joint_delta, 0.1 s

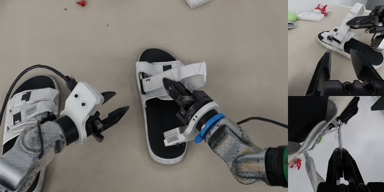R joints -82 -52 112 -9 -35 47 -11, 392 -47 97, 84 53 -15, -28 64 72, 2. L joints -44 56 -38 -2 -58 19 -21, 357 55 92, 55 -76 -34, -81 -59 1, 34. Camera 83 28 661, 45 -4 -89, -8 -100 0

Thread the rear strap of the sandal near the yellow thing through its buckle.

R498480492495512477491498 L497509506514497497480501
